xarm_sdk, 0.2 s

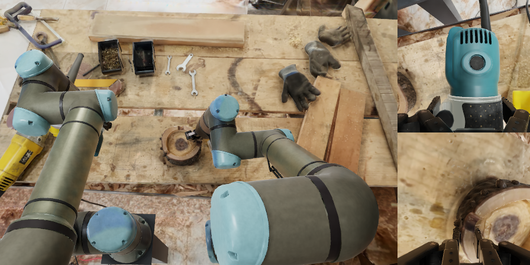R 352 6 55, 17 26 -95, -37 91 18, 22. L 331 341 176, 1 -17 -99, 22 96 -16, 81. Camera -109 -5 991, 46 1 -89, 2 -100 0
right.set_servo_cartesian([351.8, 5.8, 54.7, 169.4, 14.6, -160.6])
right.set_gripper_position(210)
left.set_servo_cartesian([331.1, 340.8, 176.4, -170.8, 2.8, 167.4])
left.set_gripper_position(786)

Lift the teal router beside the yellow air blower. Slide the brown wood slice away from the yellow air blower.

right.set_servo_cartesian([351.8, 5.8, 54.4, 169.4, 14.6, -160.7])
right.set_gripper_position(0)
left.set_servo_cartesian([333.3, 339.0, 181.0, -170.7, 2.1, 167.8])
left.set_gripper_position(394)
